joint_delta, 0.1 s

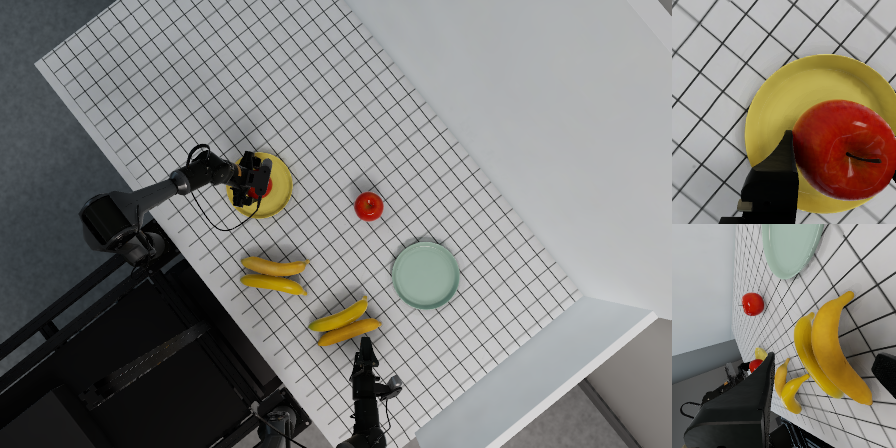R joints -35 92 -34 70 65 -42, 293 -267 111, 53 66 -53, -40 -35 -84, 98. L joints -1 97 -54 -19 40 64, 333 244 49, 22 -26 -94, -77 -64 0, 77. Camera 403 -13 1368, 2 3 -100, 79 -62 0

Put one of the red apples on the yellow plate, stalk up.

R500500500500500500501 L494510503510487488485
